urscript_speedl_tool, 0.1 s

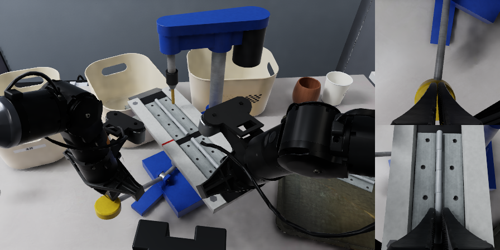R 65 406 322, -30 83 47, 85 0 53, 7. L -139 474 335, 7 99 11, 84 0 -55, 0. Camera 597, 0 68 74, 100 0 0

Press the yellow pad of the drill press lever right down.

speedl(in_tool([0.018, -0.008, 0.010, 0.02, -0.04, 0.02]), a=5) # right
rq_move(255) # right
speedl(in_tool([0.000, 0.000, 0.000, 0.00, 0.00, 0.00]), a=5) # left
rq_move(255) # left
